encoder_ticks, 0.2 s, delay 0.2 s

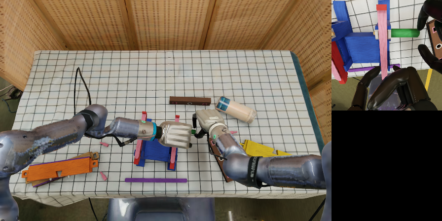R joints 78 -64 1 -111 6 46 -35, 410 -137 135, -24 58 -78, 97 7 -24, 27, tips -22 99 108, -40 123 135, -40 85 90, -52 87 72, -66 87 59. L joints -89 -83 2 -65 127 47 -21, 362 -63 159, -19 2 -98, -13 -99 0, 26, tips 15 96 109, 39 119 136, 33 85 81, 45 87 64, 61 89 53. Camera 204 -32 850, 37 1 -93, 1 -100 -1
2933,1318,2058,789,2122,2570,1645,27,-22,99,108,-40,123,135,-40,85,90,-52,87,72,-66,87,59,1032,1099,2069,1304,3492,2582,1809,26,15,96,109,39,119,136,33,85,81,45,87,64,61,89,53

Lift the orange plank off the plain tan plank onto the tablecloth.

2936,1320,2056,787,2126,2573,1642,34,-21,100,108,-40,123,135,-40,85,90,-52,87,72,-66,87,59,1033,1101,2072,1304,3493,2575,1812,32,15,96,109,39,119,136,33,85,81,45,87,64,61,89,53
